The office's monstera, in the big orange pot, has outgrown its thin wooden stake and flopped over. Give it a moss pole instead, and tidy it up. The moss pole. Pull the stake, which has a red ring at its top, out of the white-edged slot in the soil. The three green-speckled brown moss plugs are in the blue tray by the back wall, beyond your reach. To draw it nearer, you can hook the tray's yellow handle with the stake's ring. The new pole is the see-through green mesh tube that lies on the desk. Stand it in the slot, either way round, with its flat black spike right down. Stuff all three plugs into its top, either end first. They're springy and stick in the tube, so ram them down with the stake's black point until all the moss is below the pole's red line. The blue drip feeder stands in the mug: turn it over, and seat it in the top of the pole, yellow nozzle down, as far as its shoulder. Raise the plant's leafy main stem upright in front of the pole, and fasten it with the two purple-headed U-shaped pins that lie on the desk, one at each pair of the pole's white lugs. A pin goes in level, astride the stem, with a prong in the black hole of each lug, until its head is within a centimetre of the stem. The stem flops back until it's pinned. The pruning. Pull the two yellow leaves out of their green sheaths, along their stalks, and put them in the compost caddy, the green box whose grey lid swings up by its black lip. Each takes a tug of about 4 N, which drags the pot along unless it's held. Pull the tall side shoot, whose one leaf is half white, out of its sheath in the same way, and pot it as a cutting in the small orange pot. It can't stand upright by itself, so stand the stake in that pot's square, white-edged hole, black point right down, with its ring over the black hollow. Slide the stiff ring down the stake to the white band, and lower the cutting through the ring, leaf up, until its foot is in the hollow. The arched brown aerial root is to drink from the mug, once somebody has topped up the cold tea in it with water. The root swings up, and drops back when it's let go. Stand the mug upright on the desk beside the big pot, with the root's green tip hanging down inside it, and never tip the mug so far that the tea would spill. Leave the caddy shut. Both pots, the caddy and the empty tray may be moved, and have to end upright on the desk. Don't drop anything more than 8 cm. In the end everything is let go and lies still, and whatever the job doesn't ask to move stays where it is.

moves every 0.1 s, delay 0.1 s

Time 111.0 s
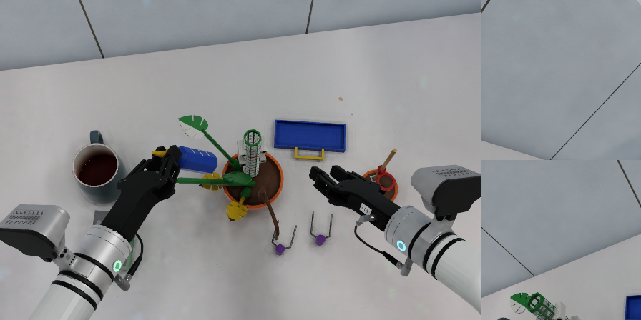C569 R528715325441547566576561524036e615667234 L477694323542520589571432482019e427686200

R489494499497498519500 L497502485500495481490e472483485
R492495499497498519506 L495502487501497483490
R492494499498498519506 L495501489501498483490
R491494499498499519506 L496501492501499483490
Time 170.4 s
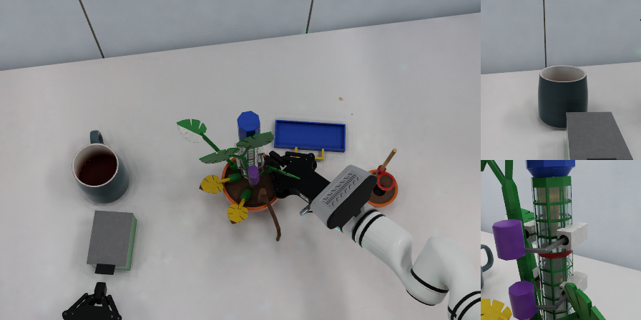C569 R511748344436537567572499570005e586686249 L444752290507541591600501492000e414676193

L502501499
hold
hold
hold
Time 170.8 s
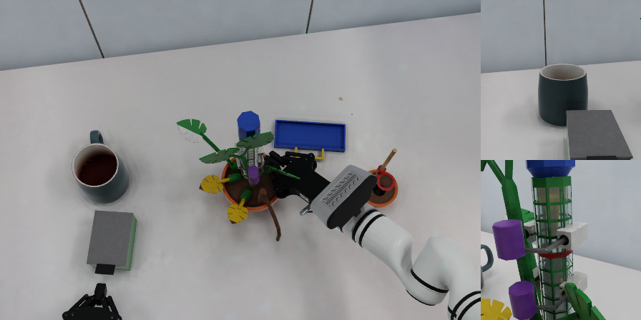C569 R511748344436537567572499570005e586686249 L444752290507541591600501492000e415676193

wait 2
L500501503
L501503506
L501504512
L502505517499499500500
L502498514
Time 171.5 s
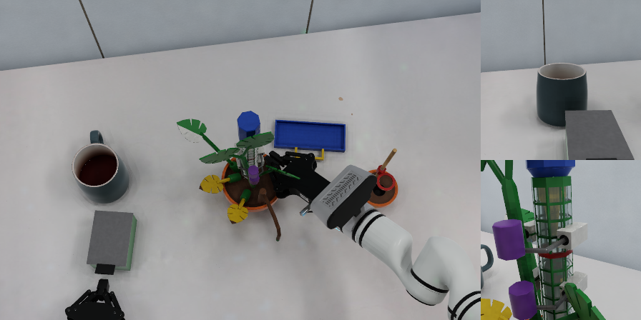C569 R511748344436537567572499570005e586686249 L444754294506542591600501493000e415677194

L503490509
L500480507
L498473507
L499467513
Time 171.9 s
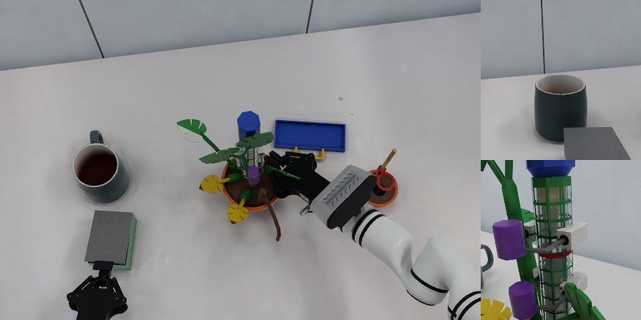C569 R511748344436537567572499570005e586686249 L445746298506541591600501493000e416677192

L499465518
L502466525
L503472529e508507502
L505479531500499496500e498508517
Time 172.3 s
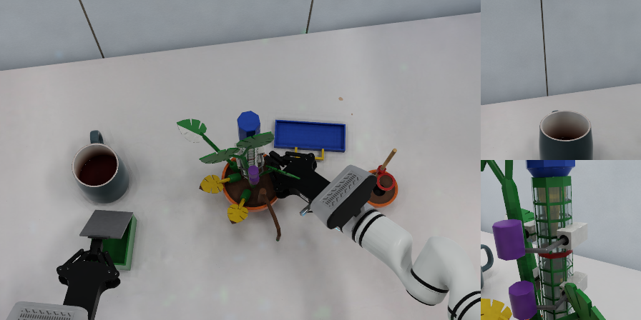C569 R511748344436537567572499570005e586686249 L444733307505542591600504493000e416676191

L506485528500499496500
L504491521
L502494517
L502497516
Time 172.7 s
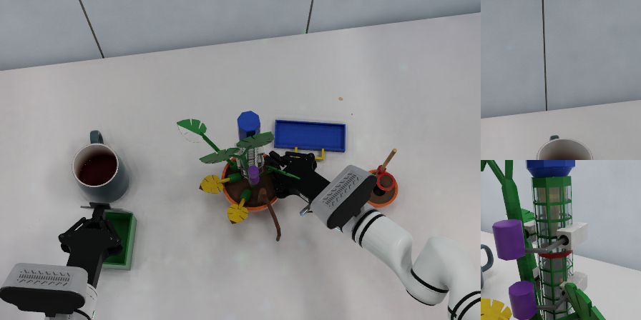C569 R511748344436537567572499570005e586686249 L446729316506542591600500494000e414678198

L501498515
L501498509
L500498508
L500499508
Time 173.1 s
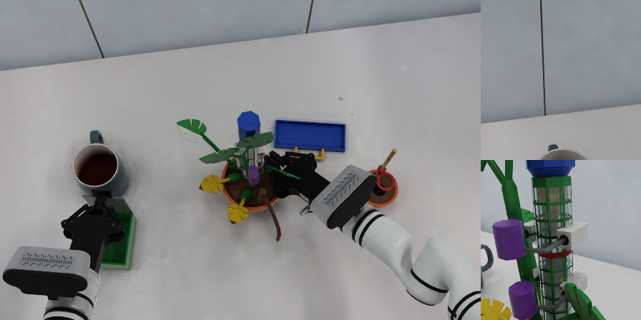C569 R511748344436537567572499570005e586686249 L447729320506542590600500493000e412679203

L500499508
L500500508
L500500507
L500499506
